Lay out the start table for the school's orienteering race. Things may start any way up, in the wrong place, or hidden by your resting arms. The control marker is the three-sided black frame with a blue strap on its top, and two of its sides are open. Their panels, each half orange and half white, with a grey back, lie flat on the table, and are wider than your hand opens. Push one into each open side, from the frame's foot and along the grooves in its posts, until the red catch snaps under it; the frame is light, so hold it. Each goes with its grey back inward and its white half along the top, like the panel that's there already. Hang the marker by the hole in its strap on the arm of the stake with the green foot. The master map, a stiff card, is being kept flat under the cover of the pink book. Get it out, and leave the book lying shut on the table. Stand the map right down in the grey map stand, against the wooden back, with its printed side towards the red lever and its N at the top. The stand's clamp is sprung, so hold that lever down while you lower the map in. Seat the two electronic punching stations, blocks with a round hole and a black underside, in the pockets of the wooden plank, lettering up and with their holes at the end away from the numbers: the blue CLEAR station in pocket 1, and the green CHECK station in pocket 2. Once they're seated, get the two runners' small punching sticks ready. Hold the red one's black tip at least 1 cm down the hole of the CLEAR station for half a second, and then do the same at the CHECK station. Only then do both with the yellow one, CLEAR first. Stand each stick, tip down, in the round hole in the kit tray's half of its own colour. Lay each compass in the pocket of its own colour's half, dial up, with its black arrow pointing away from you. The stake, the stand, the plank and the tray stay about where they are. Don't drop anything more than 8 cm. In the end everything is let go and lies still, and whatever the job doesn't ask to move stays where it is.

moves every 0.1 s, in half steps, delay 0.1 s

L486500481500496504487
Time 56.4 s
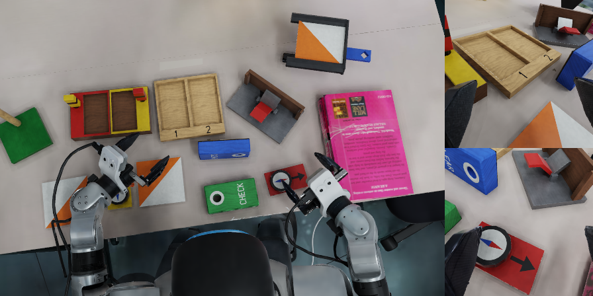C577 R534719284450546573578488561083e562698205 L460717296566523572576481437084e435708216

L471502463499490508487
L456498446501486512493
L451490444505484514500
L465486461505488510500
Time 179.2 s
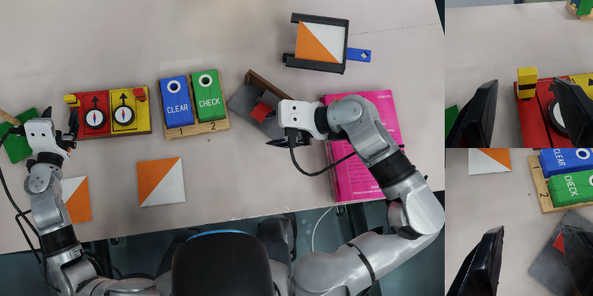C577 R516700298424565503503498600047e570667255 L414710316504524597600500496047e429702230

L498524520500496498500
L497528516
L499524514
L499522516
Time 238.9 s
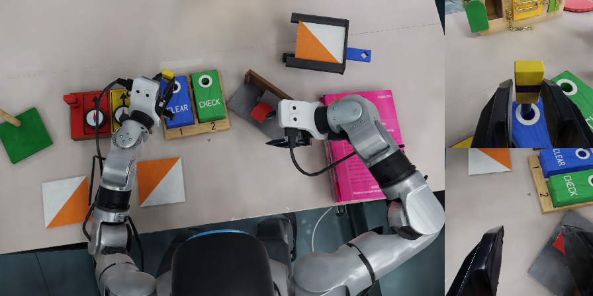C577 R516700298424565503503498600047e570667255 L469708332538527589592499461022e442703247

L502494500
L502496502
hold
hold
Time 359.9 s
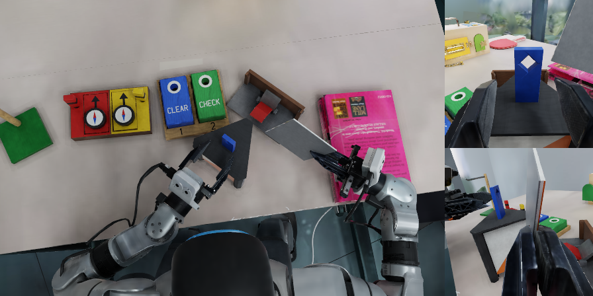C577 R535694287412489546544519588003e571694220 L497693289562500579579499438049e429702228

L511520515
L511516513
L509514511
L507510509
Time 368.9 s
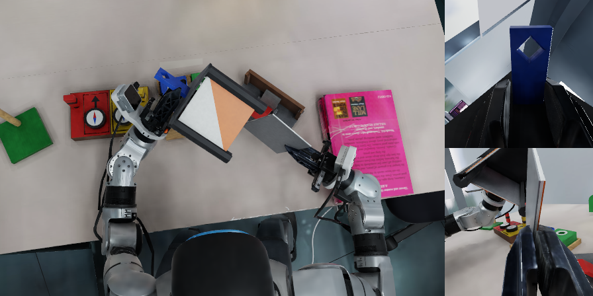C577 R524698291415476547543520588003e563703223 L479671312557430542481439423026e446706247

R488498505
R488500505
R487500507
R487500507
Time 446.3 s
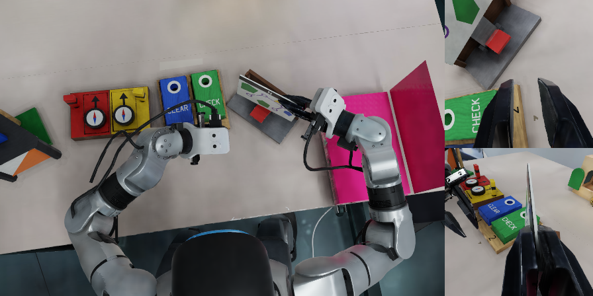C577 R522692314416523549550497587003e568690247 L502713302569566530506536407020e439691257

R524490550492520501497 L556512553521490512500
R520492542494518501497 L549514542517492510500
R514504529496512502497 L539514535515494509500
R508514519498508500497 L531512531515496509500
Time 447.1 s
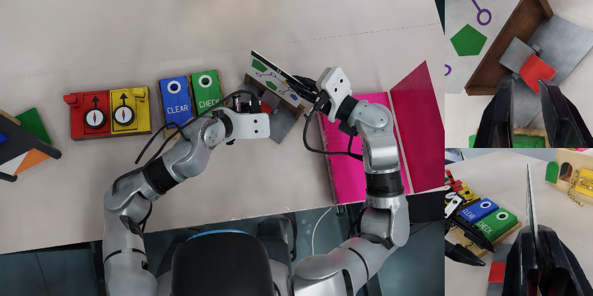C577 R526693322422525557560502580003e566690251 L515716314561565546509552415020e453691263

L508512501
L508516501504502502500
L508518497
L508518497
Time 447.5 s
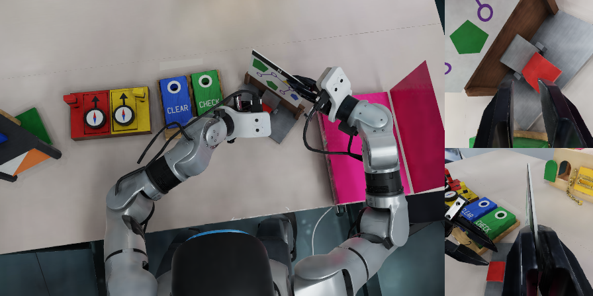C577 R526694322422525558560502580003e566690251 L515718315560564548509554416020e454691263

L510518497
L508514497
L508508495
L509504493
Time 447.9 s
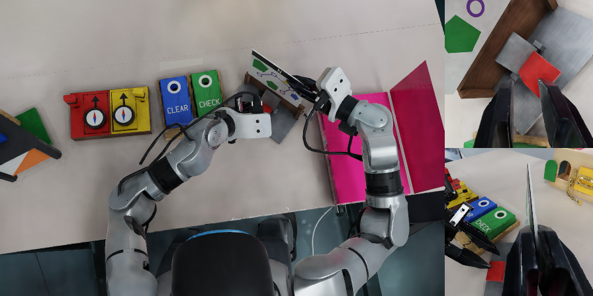C577 R526694322422525558560502580003e566690251 L515720315560564548509554416020e455692263

L507502493
L507502493
L507502493
L507502493
L509502493
L509502493
L507502493
L507502493
L509502493
L509502493
L509502493
L507502493
L507502493
L507502493
L509502493
L509502493
L507502493
L507502493
L509502493
L509500493
L509500493
L507502493
L507502493502504502481
L509504493502504502481
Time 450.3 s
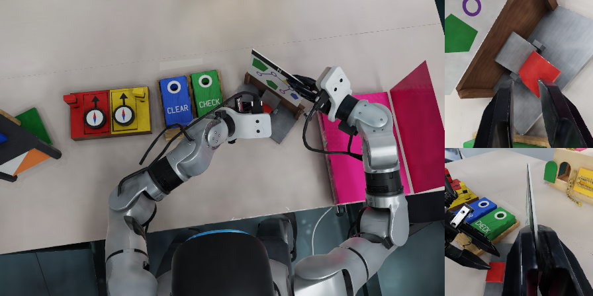C577 R526693323422525558560501580003e566690251 L515720315560564548509554416009e455692263

L509504493502504502492
L507504493
L507504493
L509502493
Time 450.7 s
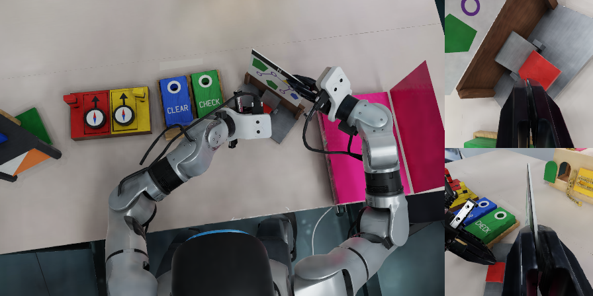C577 R526693323422525558560501580003e566690251 L515720315559564549509555417000e455693262

L511520491
L511532489500506500500
L509538487500508500500
L509532487500508500500
L505536486498506504500
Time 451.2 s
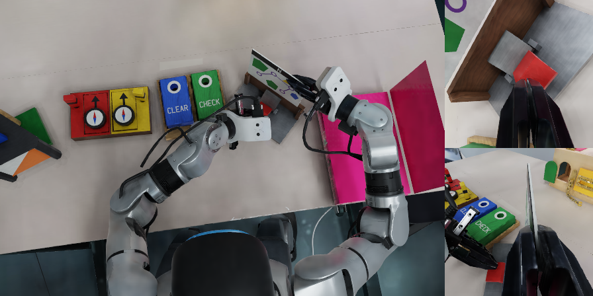C577 R526693323422525558560501580003e566690251 L516723316562561550509557419000e455694261

L499540484494504505500
L496544482494502505500
L496546480492502505500
L496546480491502507500
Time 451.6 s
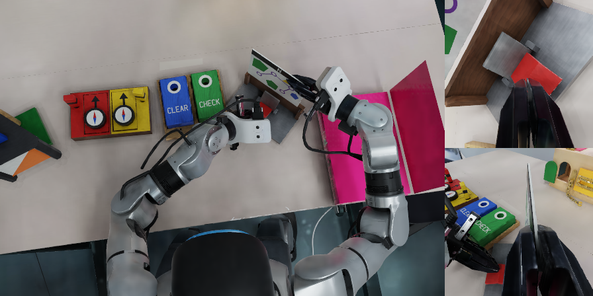C577 R526693323422525558560501580003e566690251 L517726315563560550508558419000e455695261

L496544482491502507500
L496540482494502505500
L498536482492502505500
L496536482489502507500
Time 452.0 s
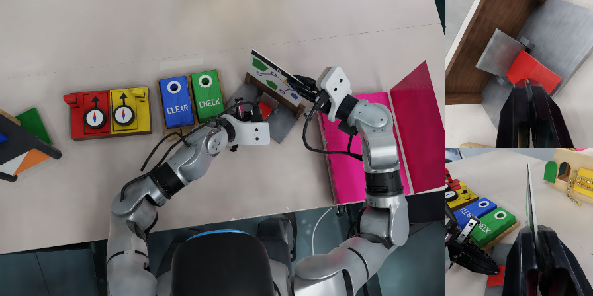C577 R526693323422525558560501580003e566690251 L517727315564558551509560420000e455696260

L496534480489502507500
L496534480489500509500
L496534480489500509500
L494536481487500509500
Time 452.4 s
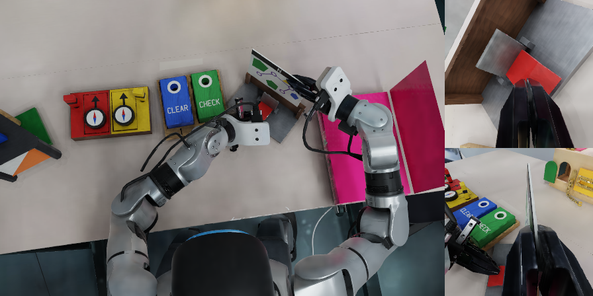C577 R526693323422525558560501580003e566690251 L517727315563558551509560420000e455696260

L494534481487502507500
L494534481487502507500
L496534480489502507500
L496532480489502507500
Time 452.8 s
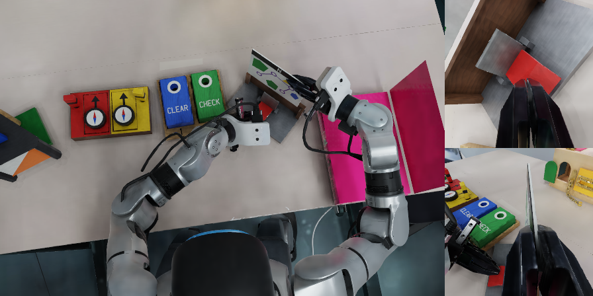C577 R526693323422525558560501580003e566690251 L517727315563558551509560420000e455696260

L496532480489502507500
L496534480487502507500
L496532480487502507500
L496532480487502507500
L496534480487502509500
L496532480487502507500
R504506500498502498497 L496532480487502507500
R508510499496504498497 L496532480489502507500
R508514499 L496534480489502507500
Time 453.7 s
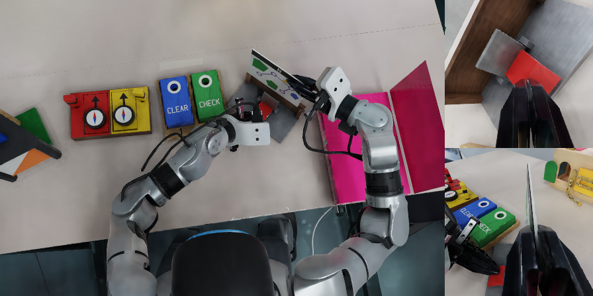C577 R526694323422525558560501580003e566690251 L517727315563559551508560420000e455696260

R506518499 L496534480489502507500
R504518500 L496534480487502507500
R504518500 L496536480487502507500
R504522500 L496536480487502507500
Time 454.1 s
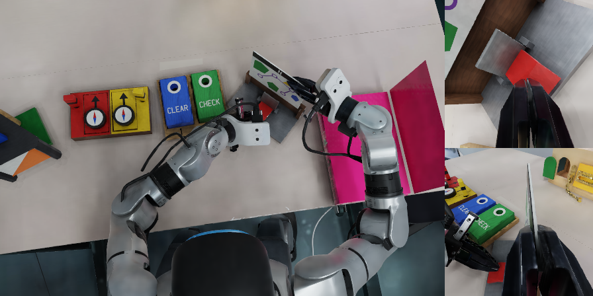C577 R527696323423526559561502579003e566691251 L517727315563559551508560420000e455696260

R502522500 L498534480489502507500
R502524500 L496534480489502507500
R502524500 L496534480489502507500
R502524498 L496534480487502507500
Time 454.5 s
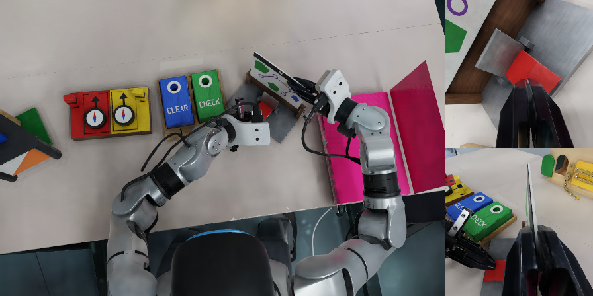C577 R527698323423525559561501579003e565692250 L517727315563559551508560420000e455696260

R500526498 L496534480487500507500
R500532498 L496534480487502507500
R500500500500500500497 L494534481489500507500
R500500500 L496534480489502507500
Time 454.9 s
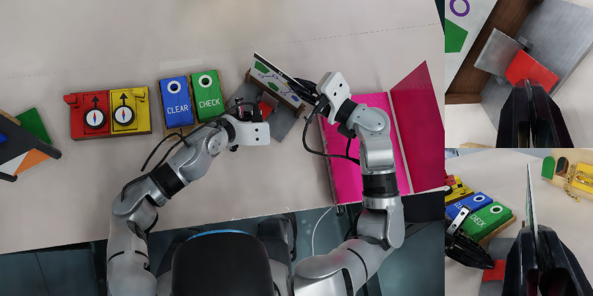C577 R527698323423523559561500579003e565692250 L517727315563559551509560420000e455696260

L496534480489502507500
L496534480487502507500
L496534480487502507500
R498502500 L496534480487502507500
R498504500498496498497 L496532480489502507500
R498510500 L496532480489502507500
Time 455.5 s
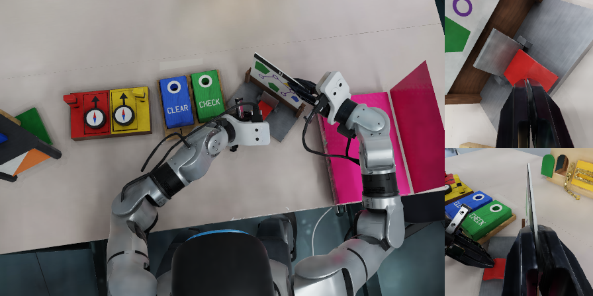C577 R527699323423525559561501579003e565692251 L517727315563559551509560420000e455696260

R498516502496496498497 L496534480489502507500
R498520500 L498534478487502507500
R498522500 L498534478487502507500
R498516500 L496534480487502507500
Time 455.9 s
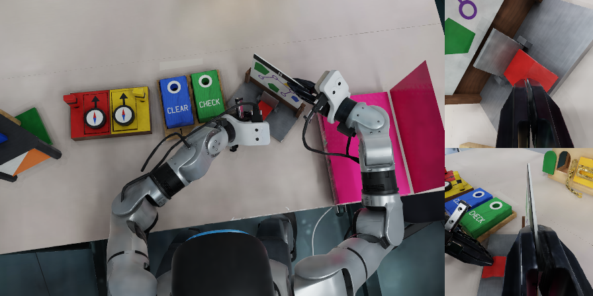C577 R527700324423526558560501580003e565692251 L517727315563559551509560420000e455696260

R498520500 L496534480489502507500
R498522498 L496534480489502507500
R498520498 L496536480489502507500
R496522498 L496536480487502507500
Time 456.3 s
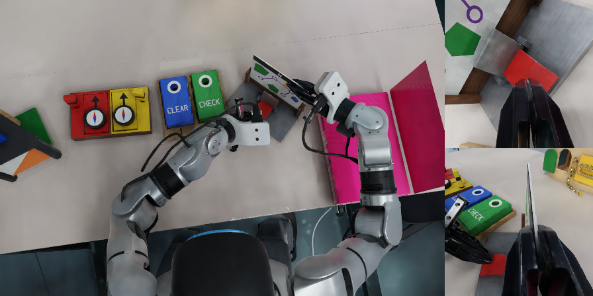C577 R527702324422526558560500580003e564693251 L517727315563559551509560420000e455696260

R496524498 L496534480487502507500
R496520498 L496534480487502507500
R496522496 L496534480489502507500
R498522496 L496534480489502507500
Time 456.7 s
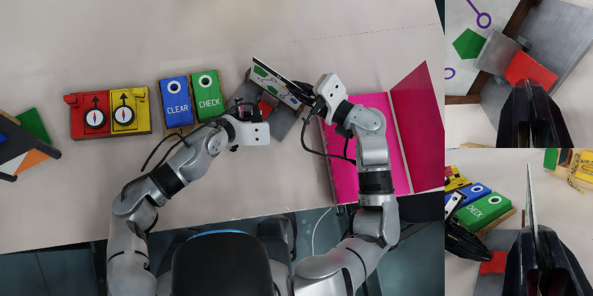C577 R527704324422526558560500580003e564694251 L517727315563559551509560420000e455696260

R498520498 L496534480489502507500
R498522498 L496534480487502507500
R498524498 L496534480487502507500
R498518498 L496534480487502507500
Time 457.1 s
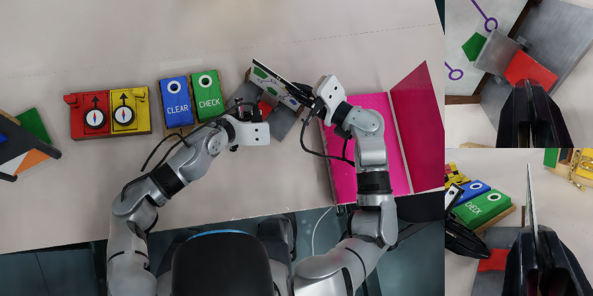C577 R527706324422526558560500580003e563694251 L517727315563559551509560420000e455696260

R496520498 L496534480489502507500
R498522498 L496534480489502507500
R498518498 L496536480489502507500
R498514498 L496536480487502507500
